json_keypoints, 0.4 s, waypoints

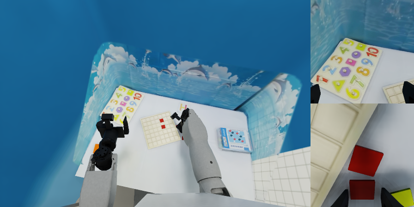R 475 -124 13, -2 0 -100, 70 -71 -1, 35. L 438 249 294, 92 0 -39, 0 -100 -1, 89. Base. Head 0 60. Camera 162 59 913, 50 0 -87, -2 -100 -1
{"right": {"points": [476.6, -123.7, 132.5, 455.2, -104.5, 12.8, 494.0, -143.7, 12.3]}, "left": {"points": [327.6, 248.8, 341.0, 437.7, 194.3, 293.2, 438.1, 303.4, 294.2]}, "base": [0.0, 0.0, 0.000], "head": [0.000, 1.041]}

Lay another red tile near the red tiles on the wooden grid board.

{"right": {"points": [476.8, -122.3, 132.6, 457.7, -105.4, 12.9, 491.4, -139.4, 12.3]}, "left": {"points": [327.8, 248.8, 340.9, 437.9, 194.2, 293.2, 438.3, 303.3, 294.2]}}
